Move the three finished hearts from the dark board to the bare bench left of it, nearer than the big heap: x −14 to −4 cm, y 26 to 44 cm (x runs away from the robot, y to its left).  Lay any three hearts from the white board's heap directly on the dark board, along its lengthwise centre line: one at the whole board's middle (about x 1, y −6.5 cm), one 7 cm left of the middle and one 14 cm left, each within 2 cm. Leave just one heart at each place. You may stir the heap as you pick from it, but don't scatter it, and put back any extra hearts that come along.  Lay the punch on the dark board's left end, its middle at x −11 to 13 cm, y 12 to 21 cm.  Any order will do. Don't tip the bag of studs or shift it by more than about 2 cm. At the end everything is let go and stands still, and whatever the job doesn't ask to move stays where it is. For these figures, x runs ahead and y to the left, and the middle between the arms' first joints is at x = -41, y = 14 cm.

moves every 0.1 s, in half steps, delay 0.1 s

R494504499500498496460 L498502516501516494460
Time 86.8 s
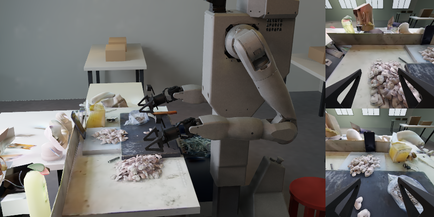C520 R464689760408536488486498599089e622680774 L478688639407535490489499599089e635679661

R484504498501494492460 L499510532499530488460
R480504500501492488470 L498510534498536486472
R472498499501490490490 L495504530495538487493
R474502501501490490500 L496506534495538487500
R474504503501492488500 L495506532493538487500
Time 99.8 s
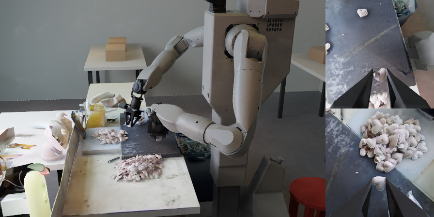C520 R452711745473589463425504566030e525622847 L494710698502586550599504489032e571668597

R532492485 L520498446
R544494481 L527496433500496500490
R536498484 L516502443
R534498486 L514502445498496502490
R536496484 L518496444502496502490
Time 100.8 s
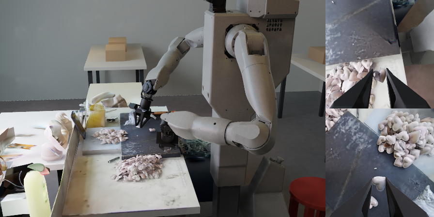C520 R465709739471588463425503566030e528624849 L504711673499586551600503496032e590655580

R530494485 L518502444
R519496488 L520502448498496500490
R521498488 L522498448502496502490
R528502485 L525498432500494500490
R532512483 L530522425496496498490
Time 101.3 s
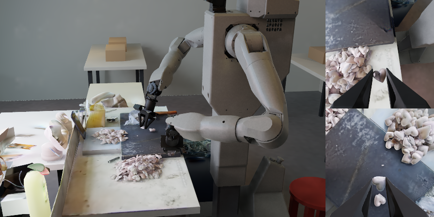C520 R471710736471588464425503566030e529624849 L509710659497586551600504500032e598645572

R526518487 L520532444498496500490
R519518488 L514534459e527486495
R511512489 L508532481e517506506
R505510494 L503532494
R500510498 L494526497
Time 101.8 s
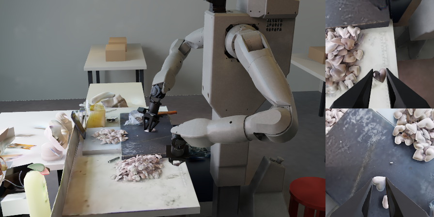C520 R476714734472588463425504566030e530626848 L514718648497587549600502502032e604638568

R502510498 L492518499
R503506494 L490512497
R501504494 L490510499
R501504494 L490510501
R500506496 L490510499
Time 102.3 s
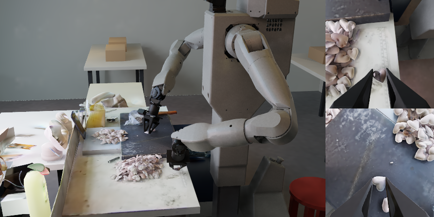C520 R476716734472588463425504566030e530628848 L514723648497587550600502502032e605641570

R502506496e508512499 L488510499
R502504496e508512499 L488508499
R506504497 L488502501
R506502497 L490496501
R500498496 L490494499
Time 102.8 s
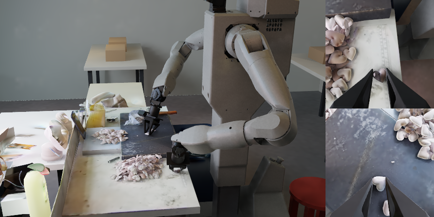C520 R477718734472588463425504567030e531629847 L514726649497587550600502503032e605642571

R500496496 L490496499
R500496496 L490496499
L490494497
L492496499
L496498500
L496498500
hold
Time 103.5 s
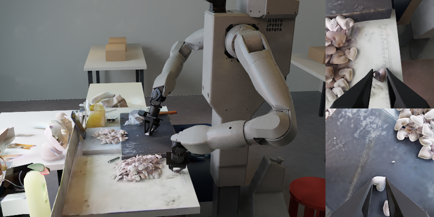C520 R477718734472588463425504566030e531629847 L514725649497587550600503502032e604642571

hold
R498500500500500500515 L498500500500498502516
R500500500500500500515 L498500500500498502516
R500500500500500502511 L502500500500500500512
hold
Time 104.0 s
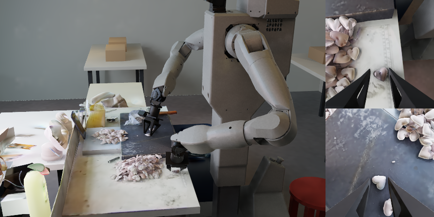C520 R477718734472588463425504566043e531629847 L513725648495587550600504503045e604642571

hold
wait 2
R500488502 L500476500
R500476502 L500450500
R500466500 L497432506
R496464504502500500500 L497428510
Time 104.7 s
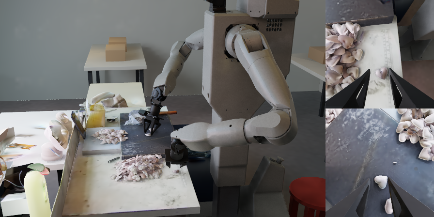C520 R478717733472588462425504566043e531629847 L512721649495586550600504504046e604641570

R495468506 L500442514
R494468503502494502500 L492460537
R495468506502490504500 L484474559500502498500
R491464507504488504500 L474474576
R493474507502492502500 L477476560
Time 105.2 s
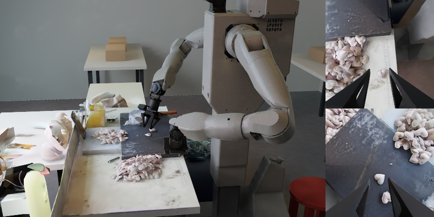C520 R476708734472588462422502562043e530625849 L511710656496587548600502503046e601641569

R487478511502492504500 L476484552
R480478518504490504500 L478492556500502502500
R476476522504488504500 L474490574
R476478518504492504500 L477488562
R474488519504494504500 L476488556
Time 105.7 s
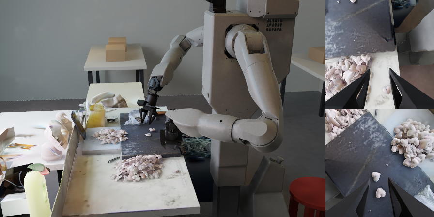C520 R473702736474588461416499554043e530621851 L506707671496587550600504501046e593653578

R471494523504490504500 L478492558
R465498528503488506500 L470488571500502500500
R471496525502494504500 L475488560
R469496523502494504500 L474488556
R469498523502488504500 L476492558
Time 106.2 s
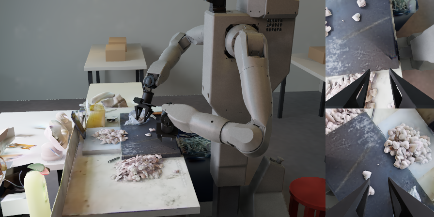C520 R467701740474588461412495547043e529617852 L502704686497586551600504500046e584662587

R463500528503488506500 L474494570500502500500e460542558
R469496525503494506500 L479488560e472536551
R471496523502494504500 L479490560
R473500523502490504500 L481494562
R465500526503488506500 L474494570
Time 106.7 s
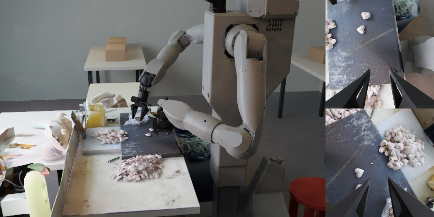C520 R461701744475588459408492538043e529615853 L497704699497587550600504499046e577669598

R469498523501492506500 L478488558
R472496519502492504500e506504503 L478488556502502502500
R474500521502490504500e506506501 L479494560e470526559
R473508527502490504500 L474494570e466528571
R487514523502494500500 L483488565504502498500
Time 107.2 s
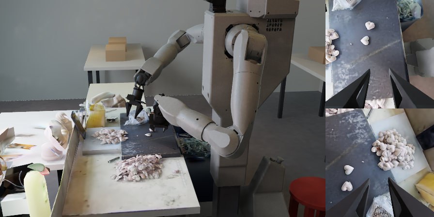C520 R453700749475587458405486529043e528614853 L492703713496587549600505499046e568674609

R480506518502494502500 L485488561
R474504513502492504500 L477494560
R468504515501492506500 L472494569e468520573
R477504512502494504500e500510496 L480486558e483520567
R488512499e499518492 L487490563504504500500
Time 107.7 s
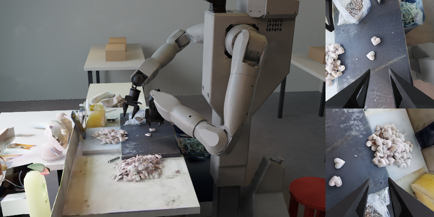C520 R448702754475587458404484523043e528614853 L487701728496587549600505498046e560678623

R495524491500496500500 L489500563
R501532492 L480506558
R501520494 L486496539e496512554
R497512494 L491502531e510516553
R497512492 L497518528
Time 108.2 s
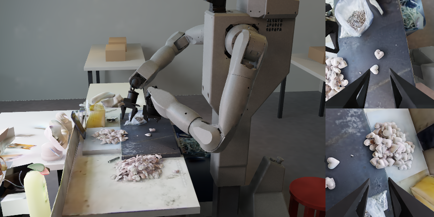C520 R446705753476587458404483521043e527617851 L483701740497587550600505497046e557681636

R497514492 L507524533
R499514492 L503522525
R498508496 L499512514e518510536
R498508496 L499510510e524512537
R496508496 L506514515
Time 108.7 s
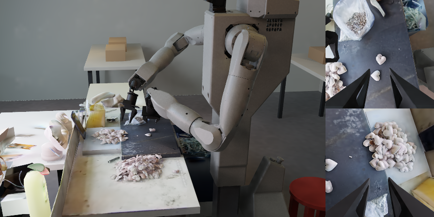C520 R446707752476587457404484520043e525618850 L482705744496587550600506497046e559683643

R496508496 L512518517
R498508496 L505516511
R498508496 L501514508e519508530
R498508496 L499510506e523508533
R500504498 L507506511
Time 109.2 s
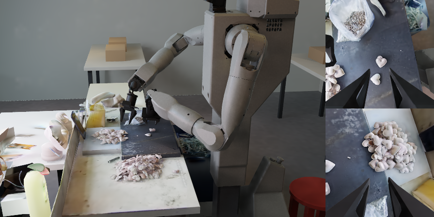C520 R445708751476587457404483521043e525619849 L482708746496587550600506497046e562684648

R500502498 L509502507
L504502502
hold
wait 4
R492520497499498494500 L502506502
R487538495496498485500 L502512504
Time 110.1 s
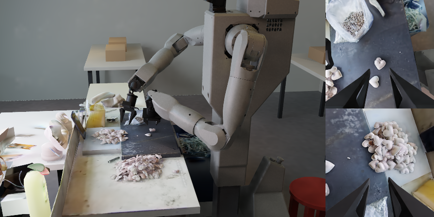C520 R444709751476587457403484520044e524619848 L483709747497586550600505497046e565685651

R489532493497500488500 L502510504
R495516489 L501512508e516504524
R499510488 L501516512e519506530
R499512492 L506520517
R501514490 L506518515
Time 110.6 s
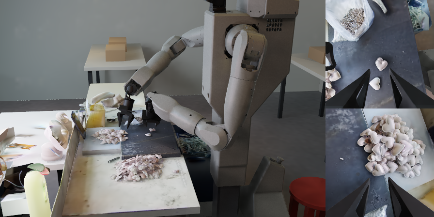C520 R442715749481588456403489520044e521622845 L482712748497586550600505497046e567686654

R501514488e501518490 L503518512
R499512488e499518490 L501516512e513504528
R503510492 L501508510e513504526
R501506490 L505508513
R495500487 L503508508
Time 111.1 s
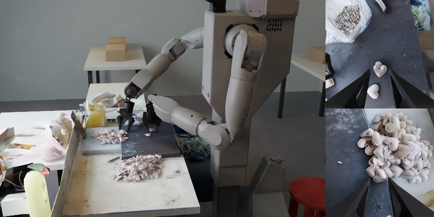C520 R443718747482588455402490520044e521625843 L483715751497586550600505497046e569687658

R497500490 L502508504
R499500488 L500506504
R497502490 L499508506
R497504492 L499508506e506500517
R498506496 L499506508e508500519
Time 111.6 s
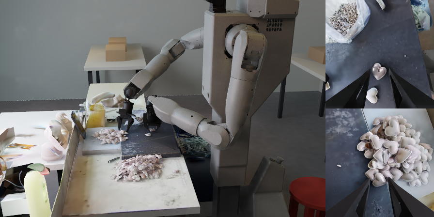C520 R442718745482588455402490520044e520626842 L483717751498587550600504496046e570687659

R500504498 L501502508
R502504500 L502500504
hold
R500504500
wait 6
R502502500500500500479 L500500500500500500477
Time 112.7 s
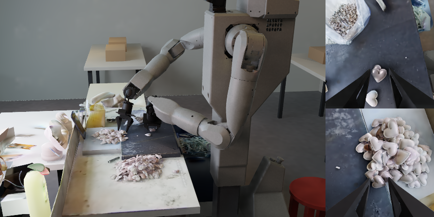C520 R441718744482587455403490520044e519626841 L483718752498586550600504497046e571687661

R502502500500500500479 L500502500500500500477
R504504500500500498488 L500500500500500500488
R506504503500500498494 L502500500500500500490
R506504503500500498494 L500500500500500500491
R504504502500500498495 L500500500500500500491
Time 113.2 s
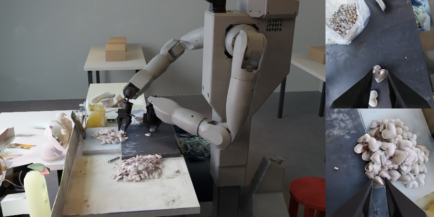C520 R440718744480587455403489520029e519626841 L483718752498586550600505497033e571687661

R504504502500500498505
R504502502
R504502500
R504504502
R504502502
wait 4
R503490506 L500480498
R503478508 L500460498
R507466513500504500500 L507454471
R500456514500510502500 L512456447
R489456507497508506500 L510478449
R488460503497510506500 L508496441
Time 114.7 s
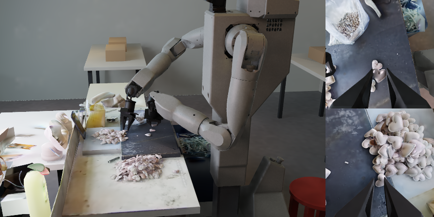C520 R446717747484589457403494523023e522624844 L485710747498586551600505496033e572687657

R494462501498514504500 L519500438498498498490
R502462502496516504500 L530504429
R496472504497510506500 L519504450
R500476504498512504500 L514504447
R500474500498516504500 L519500440500498500490
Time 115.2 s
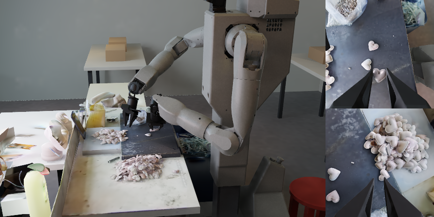C520 R448713749480589459406495533023e525623847 L489710732497587549600504498033e577687646

R508474499496516504500 L524496430
R502480500498510504500 L520506446
R502482500498512504500 L518506446
R500478498497516506500 L521500440
R508478499496516504500 L527496433
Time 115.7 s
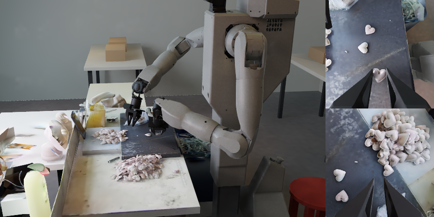C520 R453712749477589461411497545023e529624849 L492710719497587550600504499033e584686636

R504484500498510504500 L520504446
R502484502498512504500 L518506446500498498490e520486444
R500480500497516506500 L520500442e525482438
R506478497496516504500 L522496428
R504484498498510504500 L515506439
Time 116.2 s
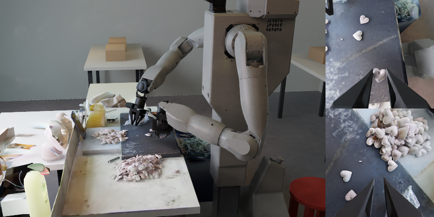C520 R458711750474589463417499555023e533624851 L498710705498586551600503500033e591684625

R502484502498512504500 L518504448498498500490
R500480502497516506500e505486509 L522498446
R506478501498518504500e507486511 L527498435e537470438
R498478500498512504500 L518504444e522474444
R488472497495512508500 L516504441
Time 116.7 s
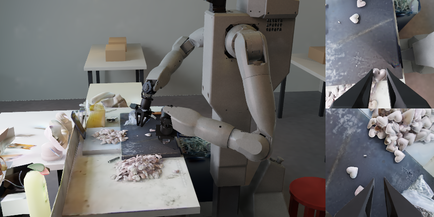C520 R465713751473590466424502564023e536624853 L502710690497586550600503501033e599679614

R498480500495516506500 L517498439500498502490
R508482501496518504500 L525498432
R502484500497512506500 L523506450
R502484500497512506500 L519504450
R502484502497516506500 L518500444
